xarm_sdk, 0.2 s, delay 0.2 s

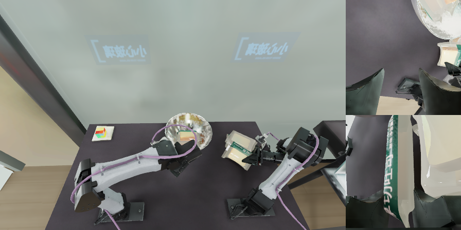R 235 -355 41, 35 89 -30, 57 -45 -68, 29. L 154 10 193, 46 -12 -88, 59 -70 40, 61. Camera -127 66 863, 66 -2 -75, -3 -100 0
right.set_servo_cartesian([234.8, -355.4, 41.1, -113.4, -41.8, -5.4])
right.set_gripper_position(286)
left.set_servo_cartesian([154.2, 10.4, 193.4, 155.6, -14.5, 46.4])
left.set_gripper_position(600)

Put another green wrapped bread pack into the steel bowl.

right.set_servo_cartesian([232.3, -353.3, 48.4, -113.5, -42.1, -5.4])
right.set_gripper_position(266)
left.set_servo_cartesian([154.2, 10.3, 193.1, 155.6, -14.5, 46.4])
left.set_gripper_position(612)
